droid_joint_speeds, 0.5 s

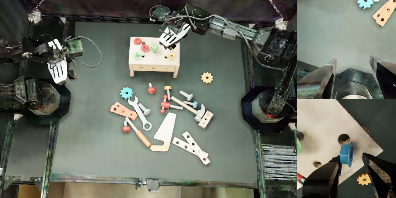R joints -29 20 -10 0 76 14, 224 -63 140, 5 5 -100, 74 -67 0, 30. L joints 16 -51 44 1 74 -3, 59 299 216, 13 -36 -92, -95 -33 0, 49. Camera -320 25 1050, 32 1 -95, 4 -100 1

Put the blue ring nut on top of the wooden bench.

[-0.01, -0.24, 0.06, -0.01, 0.08, -0.06, 0.48, 0.00, 0.00, 0.00, 0.00, 0.00, 0.00, 0.18]
